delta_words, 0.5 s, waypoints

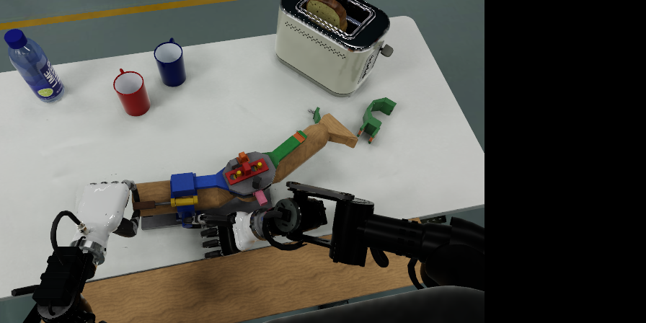R -112 789 273, -91 -5 42, -2 100 7, 30, tips -59 124 176, -65 177 194, -64 126 142, -82 132 131, -102 138 120. L -203 747 294, 44 84 31, -10 -30 95, 13, tips 20 128 183, 22 179 192, 28 136 142, 50 141 136, 71 145 129. Camera 867, 0 89 46, 100 0 0

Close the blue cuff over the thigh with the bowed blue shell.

R right 0 tipaway 0 open 5t500500500i500499500 L right 16 away 2 tipaway 0 close 13t500500500i500500500m500500500r500500500
